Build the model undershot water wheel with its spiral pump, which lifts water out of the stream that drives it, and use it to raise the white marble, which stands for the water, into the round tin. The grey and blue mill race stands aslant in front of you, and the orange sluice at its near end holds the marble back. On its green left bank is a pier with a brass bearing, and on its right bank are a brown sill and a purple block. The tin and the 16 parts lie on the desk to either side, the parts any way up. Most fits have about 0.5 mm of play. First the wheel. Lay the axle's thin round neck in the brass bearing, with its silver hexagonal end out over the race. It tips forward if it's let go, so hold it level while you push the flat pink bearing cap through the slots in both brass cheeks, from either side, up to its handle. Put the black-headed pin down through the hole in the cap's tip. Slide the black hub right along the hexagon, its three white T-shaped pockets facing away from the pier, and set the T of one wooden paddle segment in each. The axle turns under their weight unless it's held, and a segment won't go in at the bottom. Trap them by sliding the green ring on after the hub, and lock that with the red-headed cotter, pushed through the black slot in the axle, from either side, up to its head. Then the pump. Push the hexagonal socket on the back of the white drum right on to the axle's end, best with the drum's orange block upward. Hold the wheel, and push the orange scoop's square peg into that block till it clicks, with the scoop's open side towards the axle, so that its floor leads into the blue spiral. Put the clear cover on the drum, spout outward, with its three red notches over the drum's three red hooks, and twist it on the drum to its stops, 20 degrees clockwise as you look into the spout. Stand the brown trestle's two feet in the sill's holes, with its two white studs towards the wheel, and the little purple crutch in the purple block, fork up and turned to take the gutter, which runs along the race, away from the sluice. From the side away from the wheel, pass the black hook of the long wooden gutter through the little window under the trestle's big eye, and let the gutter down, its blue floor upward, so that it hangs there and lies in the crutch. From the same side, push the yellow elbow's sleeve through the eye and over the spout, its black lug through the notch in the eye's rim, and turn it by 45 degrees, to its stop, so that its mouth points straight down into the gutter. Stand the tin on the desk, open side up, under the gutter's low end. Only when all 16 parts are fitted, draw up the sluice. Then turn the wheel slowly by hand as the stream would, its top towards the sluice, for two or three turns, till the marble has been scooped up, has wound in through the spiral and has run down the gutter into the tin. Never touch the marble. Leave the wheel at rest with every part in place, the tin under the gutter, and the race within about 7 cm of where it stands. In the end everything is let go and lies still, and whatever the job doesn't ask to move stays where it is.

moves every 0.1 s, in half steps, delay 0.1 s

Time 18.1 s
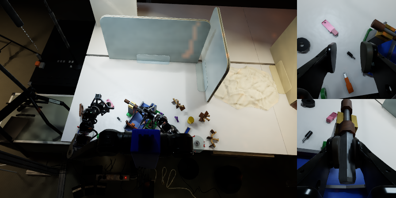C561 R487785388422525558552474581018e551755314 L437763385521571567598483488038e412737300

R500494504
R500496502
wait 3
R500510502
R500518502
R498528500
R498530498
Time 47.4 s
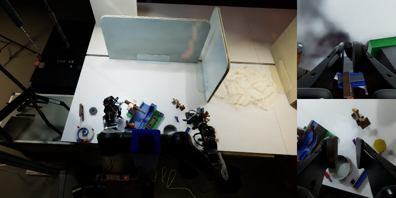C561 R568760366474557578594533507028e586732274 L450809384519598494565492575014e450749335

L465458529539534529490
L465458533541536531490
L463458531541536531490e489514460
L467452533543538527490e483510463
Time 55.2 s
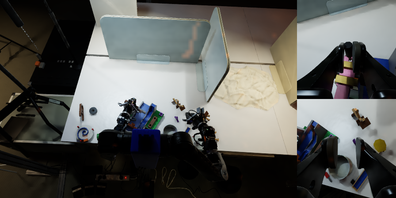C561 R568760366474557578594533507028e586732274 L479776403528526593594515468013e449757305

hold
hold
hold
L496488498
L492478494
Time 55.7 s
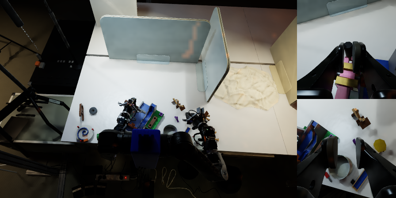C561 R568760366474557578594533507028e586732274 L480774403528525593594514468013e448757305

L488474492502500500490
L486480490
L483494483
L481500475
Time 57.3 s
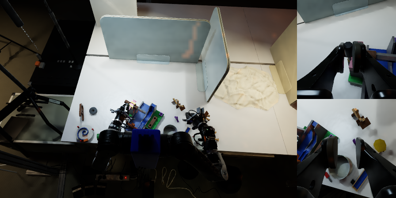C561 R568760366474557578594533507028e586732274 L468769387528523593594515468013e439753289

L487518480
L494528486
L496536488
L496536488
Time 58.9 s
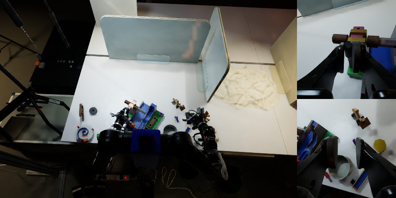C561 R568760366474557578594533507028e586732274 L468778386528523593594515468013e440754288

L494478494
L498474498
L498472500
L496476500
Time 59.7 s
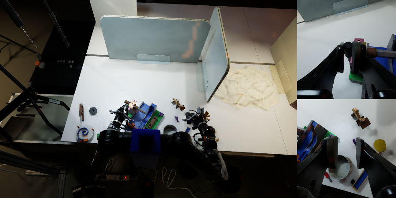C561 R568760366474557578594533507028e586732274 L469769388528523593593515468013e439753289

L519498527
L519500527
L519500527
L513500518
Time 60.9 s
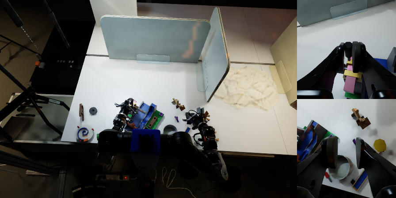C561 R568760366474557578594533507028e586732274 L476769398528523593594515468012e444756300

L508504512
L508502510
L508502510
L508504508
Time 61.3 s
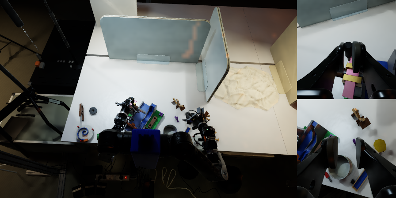C561 R568760366474557578594533507028e586732274 L477769400528523593594515468012e446757302

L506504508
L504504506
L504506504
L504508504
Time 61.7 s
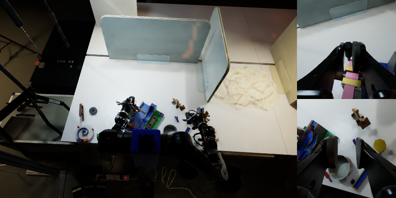C561 R568760366474557578594533507028e586732274 L478769402528523593594515468012e446757303

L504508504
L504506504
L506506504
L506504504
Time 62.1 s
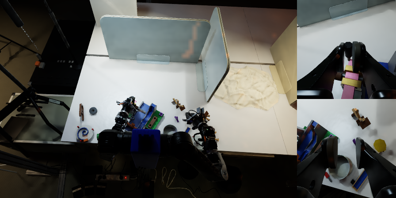C561 R568760366474557578594533507028e586732274 L478770402528524593594515468012e447757304

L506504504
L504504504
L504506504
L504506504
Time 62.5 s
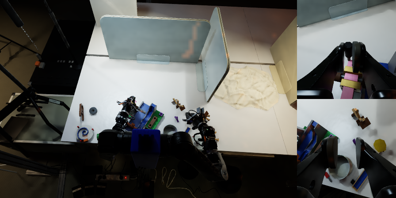C561 R568760366474557578594533507028e586732274 L478770403528524593594515468012e447757305

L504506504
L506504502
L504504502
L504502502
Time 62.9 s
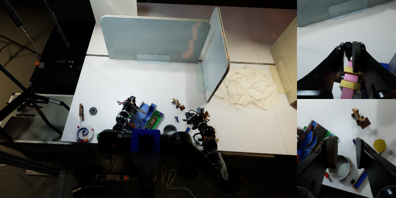C561 R568760366474557578594533507028e586732274 L479771403528524593594515468012e448757305

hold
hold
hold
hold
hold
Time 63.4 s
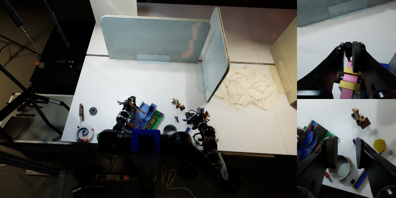C561 R568760366474557578594533507028e586732274 L479771404528524593594515468012e448757305

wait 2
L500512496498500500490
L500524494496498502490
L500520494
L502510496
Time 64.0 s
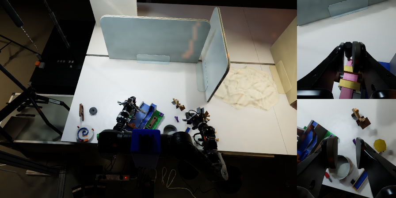C561 R568760366474557578594533507028e586732274 L479773404527525593594515469012e448757305

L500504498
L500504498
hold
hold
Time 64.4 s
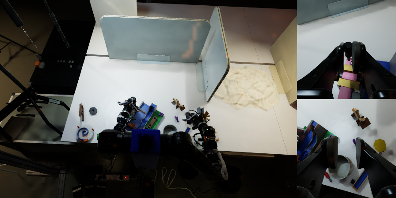C561 R568760366474557578594533507028e586732274 L479774403527525593594515469012e449757305

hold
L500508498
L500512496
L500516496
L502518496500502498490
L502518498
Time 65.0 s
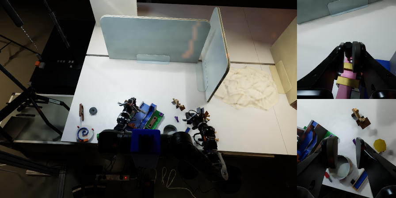C561 R568760366474557578594533507028e586732274 L479775403527525593594515469012e449757305

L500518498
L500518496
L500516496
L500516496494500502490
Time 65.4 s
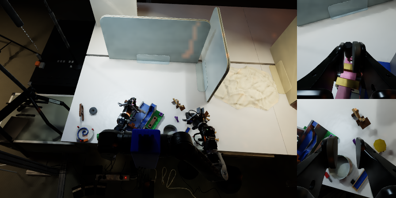C561 R568760366474557578594533507028e586732274 L479776403528521594594515469012e449757305

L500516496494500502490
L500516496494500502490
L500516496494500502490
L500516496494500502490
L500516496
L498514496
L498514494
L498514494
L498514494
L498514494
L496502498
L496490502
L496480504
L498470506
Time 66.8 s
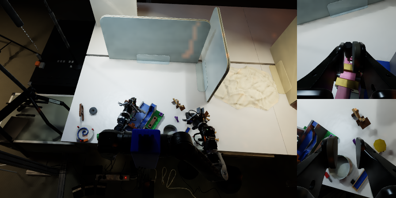C561 R568760366474557578594533507028e586732274 L480776403527525593594515468012e449757305

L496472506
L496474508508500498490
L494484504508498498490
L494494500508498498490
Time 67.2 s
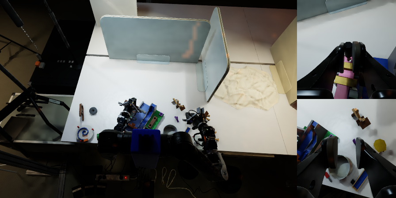C561 R568760366474557578594533507028e586732274 L480776403528528592593514467012e449757305

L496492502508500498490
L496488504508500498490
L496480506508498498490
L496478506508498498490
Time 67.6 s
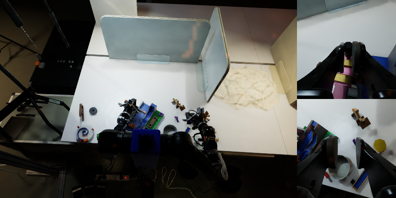C561 R568760366474557578594533507028e586732274 L480778402528528592593514467012e449757305

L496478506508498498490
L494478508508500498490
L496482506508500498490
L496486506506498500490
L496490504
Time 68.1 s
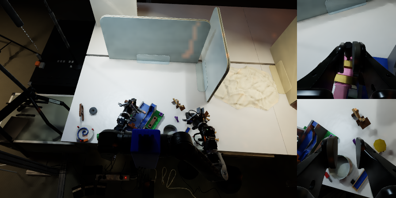C561 R568760366474557578594533507028e586732274 L480777402528526592593514467012e449757305

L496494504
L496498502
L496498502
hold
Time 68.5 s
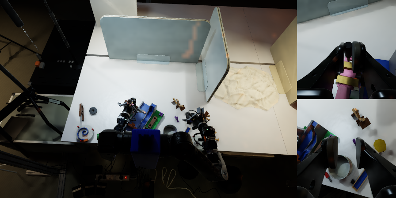C561 R568760366474557578594533507028e586732274 L479776403527525593594514469012e449757305

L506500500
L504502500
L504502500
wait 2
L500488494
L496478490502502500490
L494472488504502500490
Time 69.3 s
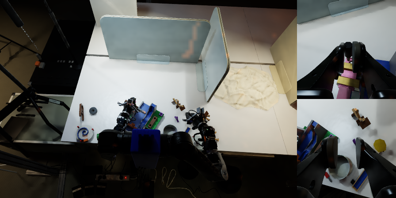C561 R568760366474557578594533507028e586732274 L479773403527524593594515469012e448757304

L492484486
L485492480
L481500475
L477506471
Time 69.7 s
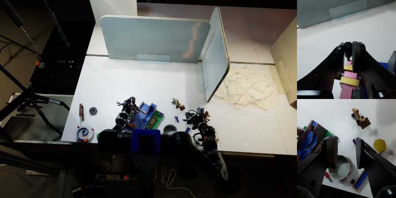C561 R568760366474557578594533507028e586732274 L477769400528522593594516468012e446757301

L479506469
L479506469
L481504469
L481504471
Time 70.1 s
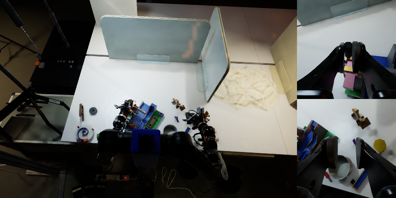C561 R568760366474557578594533507028e586732274 L474770395528523593594516468012e443756296

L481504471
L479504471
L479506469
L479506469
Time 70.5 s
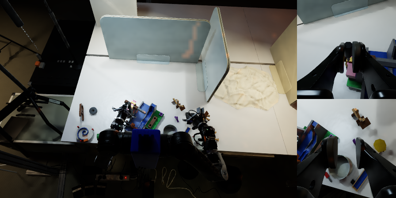C561 R568760366474557578594533507028e586732274 L471770390528523593594516468012e441754291

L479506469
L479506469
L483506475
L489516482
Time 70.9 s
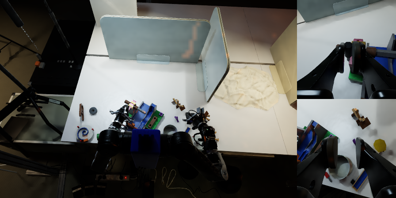C561 R568760366474557578594533507028e586732274 L468770386528523593594516469012e439753287

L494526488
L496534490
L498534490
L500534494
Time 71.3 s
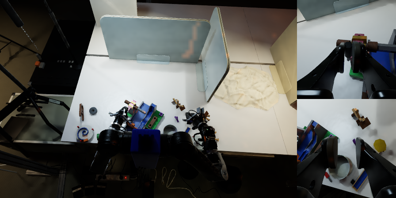C561 R568760366474557578594533507028e586732274 L466774384527522594594516469012e438752286

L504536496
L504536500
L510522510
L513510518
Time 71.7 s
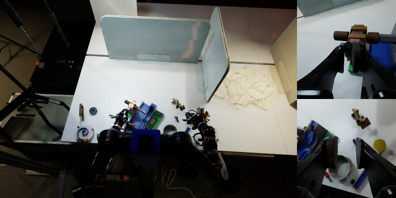C561 R568760366474557578594533507028e586732274 L467781384527524593594516469012e439753287

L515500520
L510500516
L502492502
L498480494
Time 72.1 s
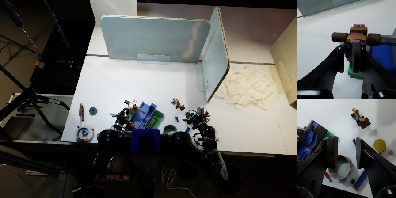C561 R568760366474557578594533507028e586732274 L468781386527524593594516469012e440754288

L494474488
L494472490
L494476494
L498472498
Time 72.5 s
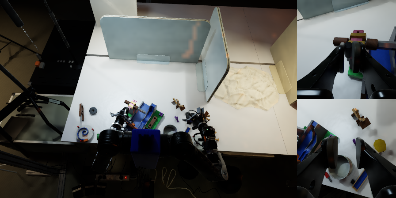C561 R568760366474557578594533507028e586732274 L468775385528523593594516468012e439753287

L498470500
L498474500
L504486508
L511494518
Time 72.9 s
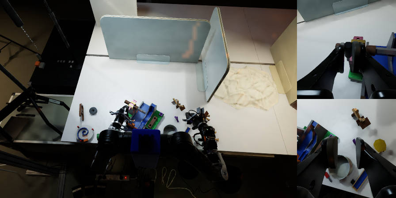C561 R568760366474557578594533507028e586732274 L468771386528523593593516468012e439753288

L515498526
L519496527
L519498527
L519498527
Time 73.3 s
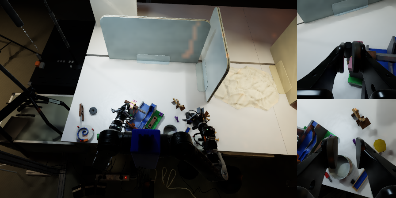C561 R568760366474557578594533507028e586732274 L471770390528523593593516468012e440754292

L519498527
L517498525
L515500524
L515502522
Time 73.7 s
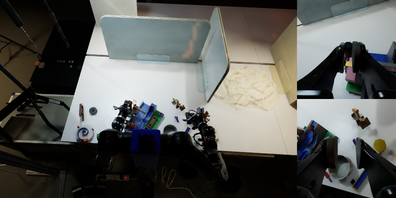C561 R568760366474557578594533507028e586732274 L474769395528523593593516468012e443756296

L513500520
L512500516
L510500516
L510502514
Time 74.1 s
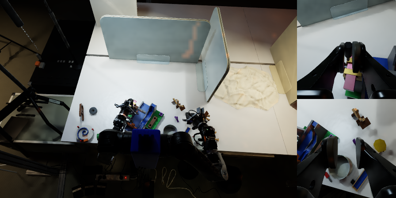C561 R568760366474557578594533507028e586732274 L476769398528523593593516468012e445757300

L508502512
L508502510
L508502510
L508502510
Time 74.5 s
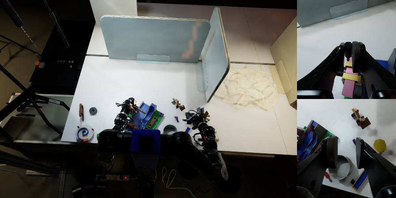C561 R568760366474557578594533507028e586732274 L477769400528523593593516468012e446757301

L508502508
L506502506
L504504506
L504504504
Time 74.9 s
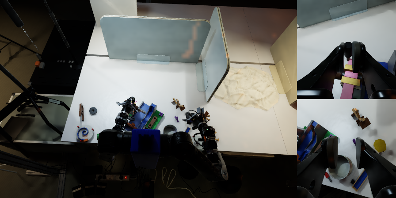C561 R568760366474557578594533507028e586732274 L478769401528523593594516468012e447757303

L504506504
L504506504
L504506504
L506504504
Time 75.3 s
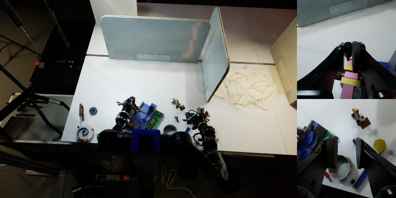C561 R568760366474557578594533507028e586732274 L478770402528524593594516468012e447757304

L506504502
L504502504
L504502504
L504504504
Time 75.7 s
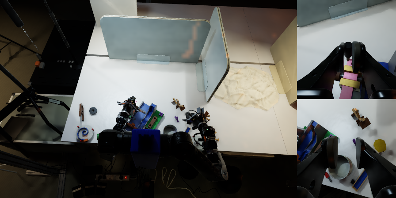C561 R568760366474557578594533507028e586732274 L479771403528524593594516468012e448757304

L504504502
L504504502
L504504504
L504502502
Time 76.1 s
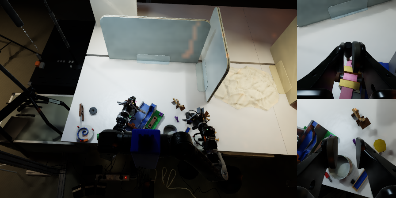C561 R568760366474557578594533507028e586732274 L479771403528524593594516468012e448757305

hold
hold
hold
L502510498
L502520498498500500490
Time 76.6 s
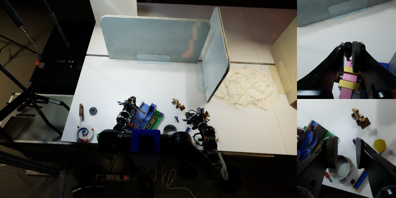C561 R568760366474557578594533507028e586732274 L479772403528523593594515468012e448757305

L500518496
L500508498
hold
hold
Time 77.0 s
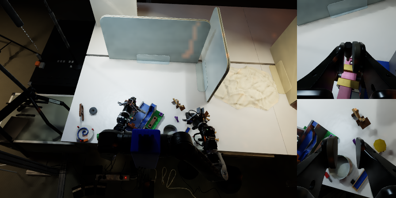C561 R568760366474557578594533507028e586732274 L479774403528524593594515468012e448757305

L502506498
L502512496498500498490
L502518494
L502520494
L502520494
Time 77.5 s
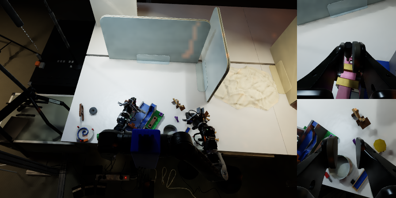C561 R568760366474557578594533507028e586732274 L480775403528524593594515468012e449757305

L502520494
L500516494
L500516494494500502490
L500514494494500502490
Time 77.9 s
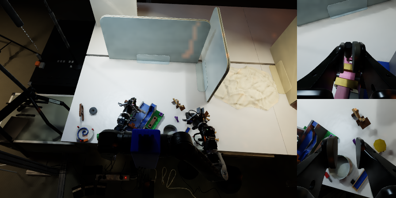C561 R568760366474557578594533507028e586732274 L480776403528522593594515468012e449757305

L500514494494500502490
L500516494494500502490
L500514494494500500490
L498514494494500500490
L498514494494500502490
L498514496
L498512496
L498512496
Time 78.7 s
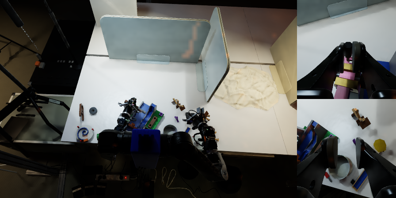C561 R568760366474557578594533507028e586732274 L480776403528522593594515469012e449757305

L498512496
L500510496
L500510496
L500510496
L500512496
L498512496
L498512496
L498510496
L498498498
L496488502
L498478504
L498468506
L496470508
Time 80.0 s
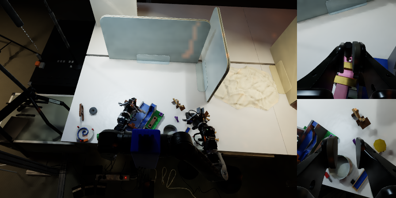C561 R568760366474557578594533507028e586732274 L480776402528528592593514467012e449757305

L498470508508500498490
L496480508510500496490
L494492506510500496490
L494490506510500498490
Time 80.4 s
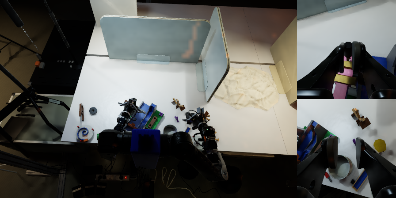C561 R568760366474557578594533507028e586732274 L480776402528528592593514467012e449757305

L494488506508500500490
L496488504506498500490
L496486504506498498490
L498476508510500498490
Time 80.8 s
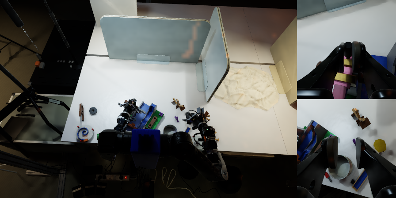C561 R568760366474557578594533507028e586732274 L480777402528529591593514467012e449757305

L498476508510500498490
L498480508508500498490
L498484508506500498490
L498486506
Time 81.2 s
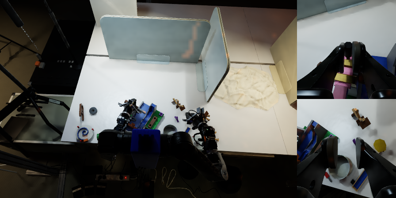C561 R568760366474557578594533507028e586732274 L480777402529528592593514467012e448757304

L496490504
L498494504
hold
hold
